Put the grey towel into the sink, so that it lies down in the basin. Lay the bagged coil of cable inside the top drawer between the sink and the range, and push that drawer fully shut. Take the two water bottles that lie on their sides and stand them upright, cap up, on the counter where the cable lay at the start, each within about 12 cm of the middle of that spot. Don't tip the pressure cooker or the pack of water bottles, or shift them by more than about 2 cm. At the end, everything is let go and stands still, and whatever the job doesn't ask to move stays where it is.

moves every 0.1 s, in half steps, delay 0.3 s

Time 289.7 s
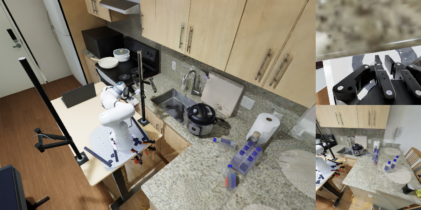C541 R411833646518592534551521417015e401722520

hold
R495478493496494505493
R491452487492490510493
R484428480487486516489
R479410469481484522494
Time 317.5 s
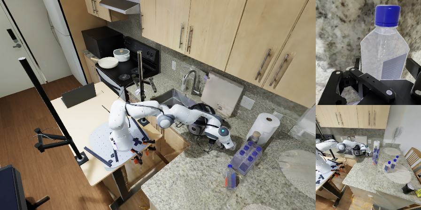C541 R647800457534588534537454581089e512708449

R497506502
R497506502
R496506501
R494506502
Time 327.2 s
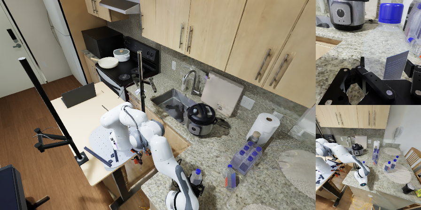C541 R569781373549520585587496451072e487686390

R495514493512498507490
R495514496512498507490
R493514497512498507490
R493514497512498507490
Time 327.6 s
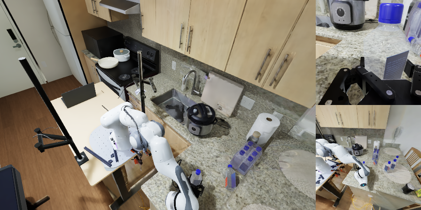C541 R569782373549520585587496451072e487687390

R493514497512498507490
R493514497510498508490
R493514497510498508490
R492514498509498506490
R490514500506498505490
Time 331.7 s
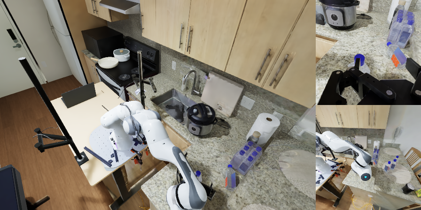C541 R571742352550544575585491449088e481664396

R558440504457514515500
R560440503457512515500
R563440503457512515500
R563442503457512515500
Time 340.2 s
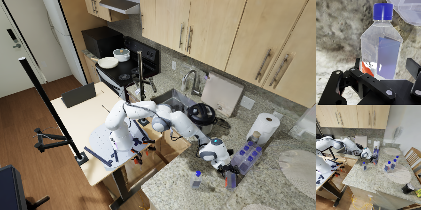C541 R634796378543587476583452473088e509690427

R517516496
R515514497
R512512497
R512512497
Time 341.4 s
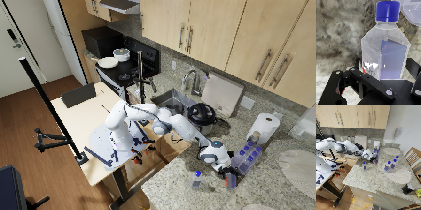C541 R636800378543587476583451473088e509696426

R504510499
R501510502
R498510501
R497510502
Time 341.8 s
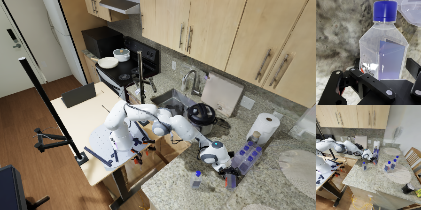C541 R637800377544587476582451472088e509697425

R497510502
R498508501
R501504502
R501504502501498502460
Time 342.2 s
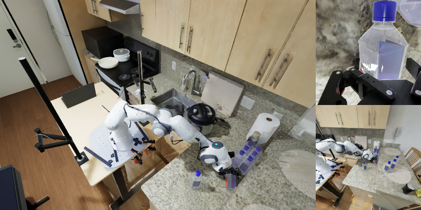C541 R638800377544587477582451472088e509698425

R500504500501498502460
R498504501501498502460
R498506501500500500460
R497506499500500500460
R496506501500500500460
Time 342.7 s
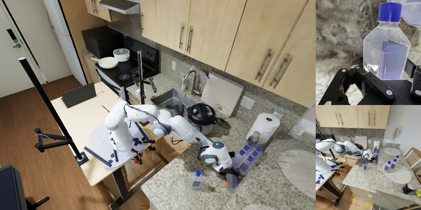C541 R638800377544587478583451472075e509698425

R496506501500500500460
R496506501
R496506501
R496506501
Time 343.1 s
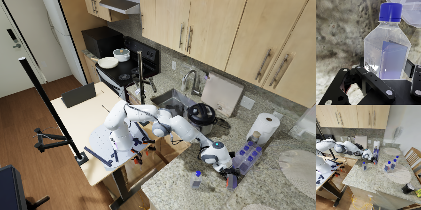C541 R638800377544587478583451472073e509698425

R496506501
R498498501
R500490500
R495484503
R487480506
R486476507
R484472508
R484472508
R484472508
R484472508
R484472508
R486472507
R485474506
R485482503
R481496501
R482510498
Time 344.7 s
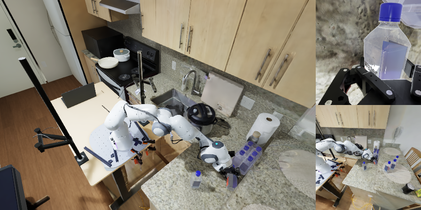C541 R638799378545587478582450472073e509697425

R483518497
R491518497
R499510496
R505502497
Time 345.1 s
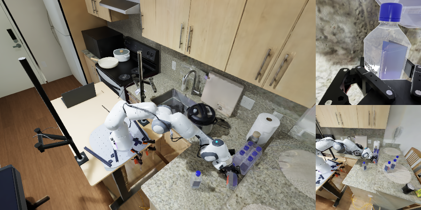C541 R637795379544587478582451472073e508692426

R511498498
R511498498
R509498499
R509498499
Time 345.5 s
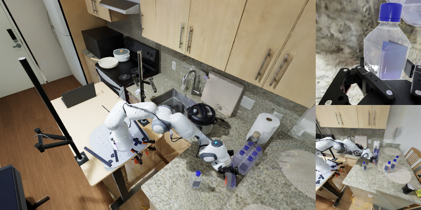C541 R635797378543587478583452472073e508691426

R508500497
R508500497
R505502497
R503506498
R502508499
R502508499
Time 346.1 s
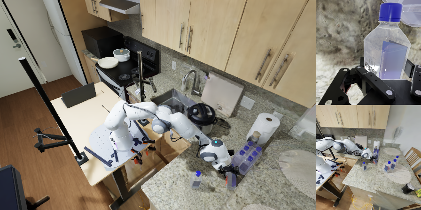C541 R636796379544587478583451472073e509691426

R502506499
hold
hold
hold
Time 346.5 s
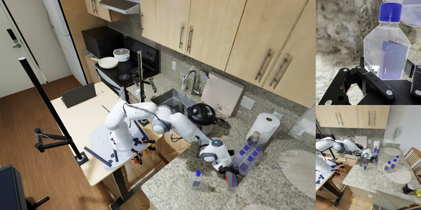C541 R636796378544587478583451472073e509692426

hold
hold
hold
hold
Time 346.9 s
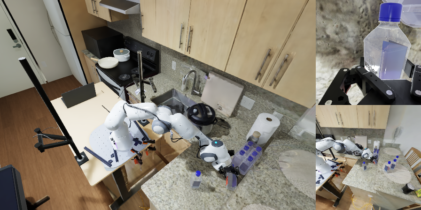C541 R636796378544587478583451472073e509693426

R481486511
R464472522
R442456532
R423438540502500503490
R406410523513504508490
R393384503521508513490
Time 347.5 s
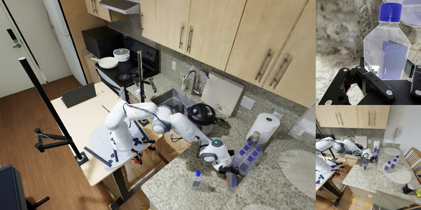C541 R636796379544587478583451473073e508691426

R388362474530510516490
R404390480526504514490
R405386475530504516490
R405390475535504515490
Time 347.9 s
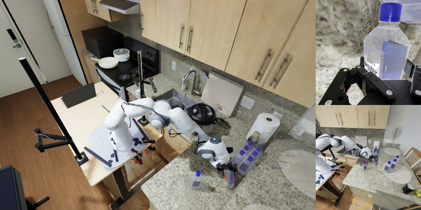C541 R629786379542589480583454468073e505679425

R404386469543504517490
R400374457548504513490
R399368448549506512490
R404372444551506507490
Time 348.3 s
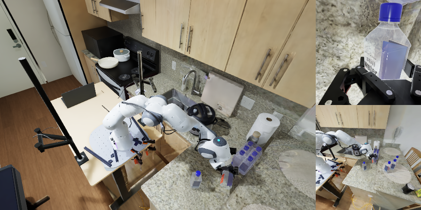C541 R619770370535593492583466457073e496664417

R410382445553506503490
R418406454552504498490
R427426460550504495490
R445448472540504495490
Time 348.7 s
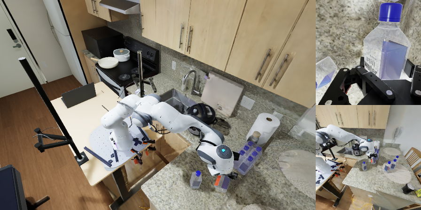C541 R604752360529595514583483446073e486656408

R448462473542504491490
R448472473545506488490
R442486472551506482490
R436498463553508478490
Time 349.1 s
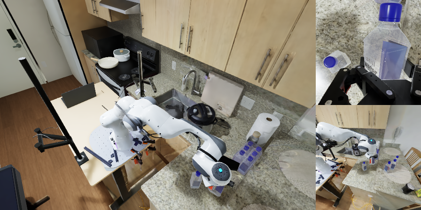C541 R592741351531588535581495441073e478655400

R438516465552508474490
R440526473552508470490
R447540483550508466490
R451550492548508465490
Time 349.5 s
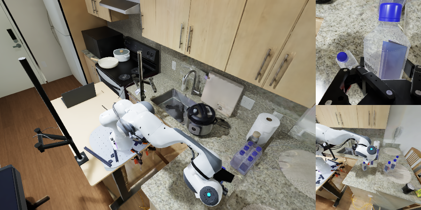C541 R582739347538575553579503439073e472658392

R452562501547508463490
R453570510545508462490
R467552515534506472490
R471552517532506473490
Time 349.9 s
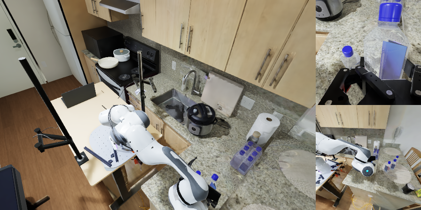C541 R573745341551554566577505437073e464665383

R473552521533506470490
R477540520528506474490
R475554520529506471490
R474562518529506471490
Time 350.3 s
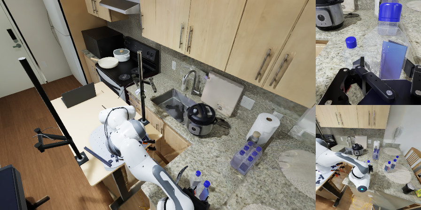C541 R566756341561535572576503435073e459675375

R478556517526506475490
R486556512523504480490
R496550508517504486490
R503530505512502489490
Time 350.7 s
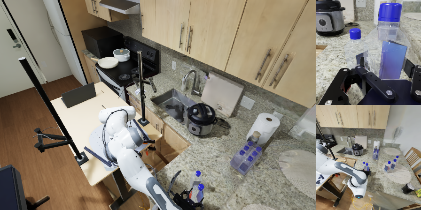C541 R562767342566519573574500433073e456685371

R506522505510500493490
R506516505509498496490
R505516507508498497490
R504516509506498498490
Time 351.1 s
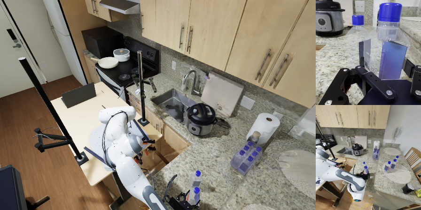C541 R560776343568511572573499431073e454695369

R503516512507498500490
R503512512506496501490
R502512513506496501490
R502512513506496501490
